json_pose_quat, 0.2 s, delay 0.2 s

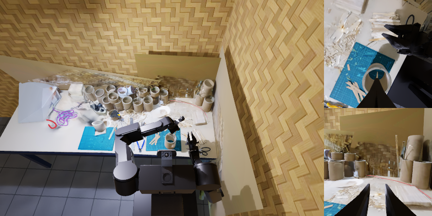R 429 -208 142, 94 13 30, 13 -99 1, 24. L 410 -86 255, 16 -40 -90, -91 -41 2, 0. Camera -193 19 1435, 56 0 -83, -1 -100 -1
{"right": {"position": [0.429, -0.208, 0.142], "rotation": [0.052, -0.589, -0.042, -0.805], "gripper": 0.024}, "left": {"position": [0.410, -0.086, 0.255], "rotation": [0.128, 0.822, -0.526, 0.179], "gripper": 0.000}}

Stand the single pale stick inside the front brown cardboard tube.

{"right": {"position": [0.428, -0.208, 0.143], "rotation": [0.052, -0.589, -0.043, -0.805], "gripper": 0.023}, "left": {"position": [0.402, -0.070, 0.254], "rotation": [0.108, 0.832, -0.517, 0.170]}}
